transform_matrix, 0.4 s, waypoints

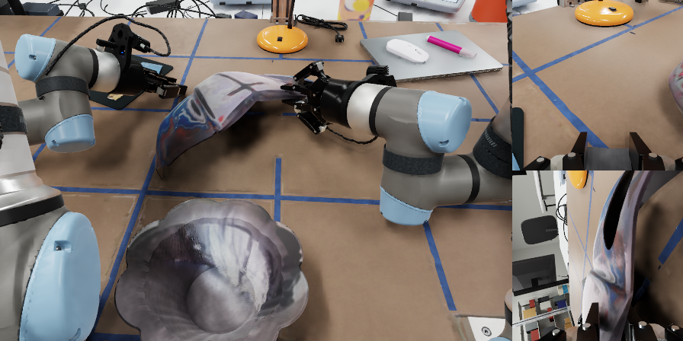R 507 -14 87, 67 66 -34, -33 -15 -93, 22. L 625 244 16, 61 -56 -56, -67 -74 0, 38. Camera -68 11 481, 68 5 -73, 6 -100 -1
right matrix: 0.663 -0.331 0.671 0.507 -0.739 -0.151 0.657 -0.014 -0.116 -0.932 -0.344 0.087; gripper: 0.022
left matrix: 0.413 -0.672 0.614 0.625 -0.372 -0.740 -0.560 0.244 0.831 0.003 -0.556 0.016; gripper: 0.038

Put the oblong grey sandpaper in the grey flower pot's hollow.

right matrix: 0.662 -0.336 0.669 0.506 -0.740 -0.153 0.655 -0.015 -0.118 -0.929 -0.350 0.085; gripper: 0.000
left matrix: 0.456 -0.622 0.636 0.612 -0.317 -0.781 -0.538 0.237 0.831 0.044 -0.554 0.051; gripper: 0.000
